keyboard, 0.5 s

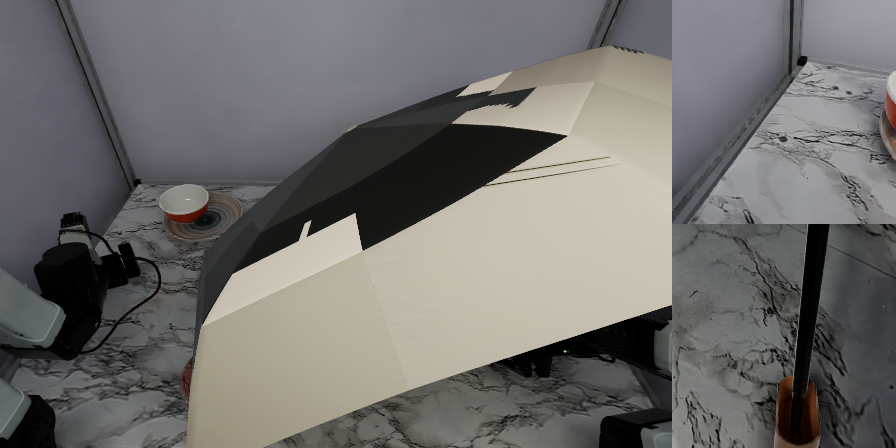R 272 580 379, -62 70 36, 50 0 87, 53. L -452 536 541, -35 21 91, 93 -2 36, 95. Camera 647, 1 65 76, 100 -1 0

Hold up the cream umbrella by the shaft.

R> a16 f22 w10 k1 x1
